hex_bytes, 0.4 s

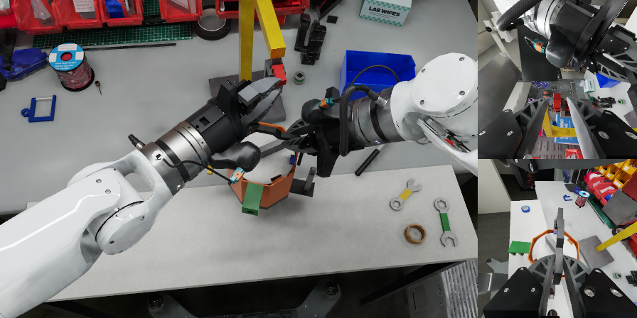R 84 631 348, -64 74 21, 20 -10 97, 9. L 54 512 378, 74 0 67, 0 100 0, 27. Camera 899, 0 90 44, 100 0 0

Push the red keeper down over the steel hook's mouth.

8338B67B688080B78BFFF7F37FB8A0800800800A31
